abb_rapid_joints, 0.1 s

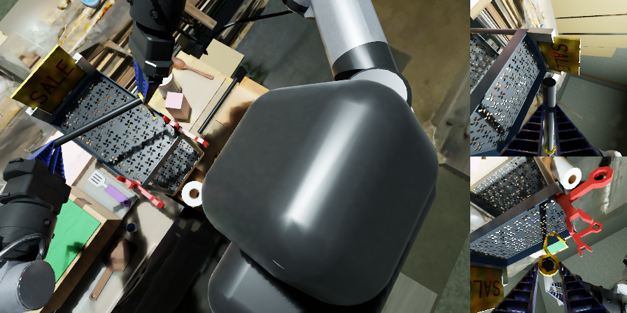R joints -73 -65 36 -95 -113 81 81, 400 -77 399, -2 59 -81, -84 43 33, 30. L joints -40 66 -15 -113 84 50 -2, 495 109 400, 60 -64 -48, 43 -26 87, 14. Camera 113 25 950, 10 -16 -98, -86 -51 0
T_ROB_R: MoveAbsJ [-73.1,-64.6,36.0,-94.9,-113.1,80.7,81.2], vmax, fine, tool0;
T_ROB_R: g_MoveTo 30.3;
T_ROB_L: MoveAbsJ [-40.4,65.6,-15.4,-112.7,83.8,49.6,-2.0], vmax, fine, tool0;
T_ROB_L: g_MoveTo 14.4;

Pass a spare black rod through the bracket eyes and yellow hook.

T_ROB_R: MoveAbsJ [-73.8,-63.7,36.4,-94.1,-112.6,80.7,81.5], vmax, fine, tool0;
T_ROB_R: g_MoveTo 0.0;
T_ROB_L: g_MoveTo 0.0;
